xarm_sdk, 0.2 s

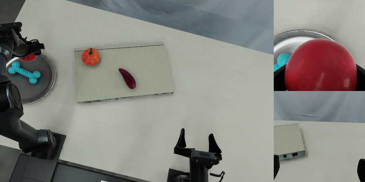R 178 -251 196, 96 14 -24, 13 -99 -5, 100. L 317 477 117, 26 15 -95, 47 -88 -1, 77. Camera -1 6 953, 34 -1 -94, 28 -96 11
right.set_servo_cartesian([178.4, -251.1, 196.0, -167.0, -75.9, -5.2])
right.set_gripper_position(850)
left.set_servo_cartesian([317.4, 476.8, 117.0, -179.4, -17.7, 28.1])
left.set_gripper_position(659)

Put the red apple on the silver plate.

right.set_servo_cartesian([178.4, -251.1, 196.1, -167.0, -75.9, -5.2])
left.set_servo_cartesian([313.8, 482.9, 59.2, -179.7, -16.8, 29.3])
left.set_gripper_position(460)
